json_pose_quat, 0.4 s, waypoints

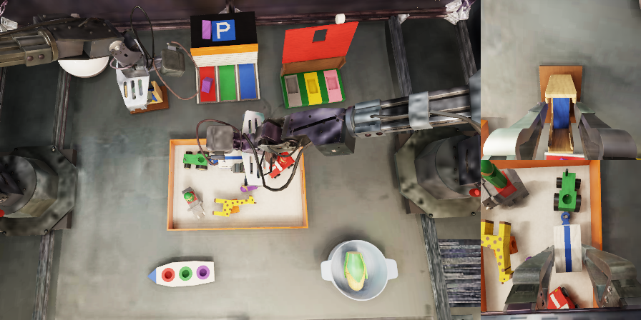R 48 2 47, 0 50 -87, 100 -1 0, 35. L 220 212 41, 0 0 -100, 99 13 0, 33. Camera -108 -17 725, 22 1 -98, -4 -100 -2
{"right": {"position": [0.048, 0.002, 0.047], "rotation": [0.183, -0.687, -0.679, -0.184], "gripper": 0.035}, "left": {"position": [0.220, 0.212, 0.041], "rotation": [0.003, 0.661, 0.750, 0.000], "gripper": 0.033}}

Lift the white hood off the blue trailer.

{"right": {"position": [0.049, 0.002, 0.092], "gripper": 0.025}, "left": {"rotation": [0.003, 0.661, 0.751, 0.000]}}
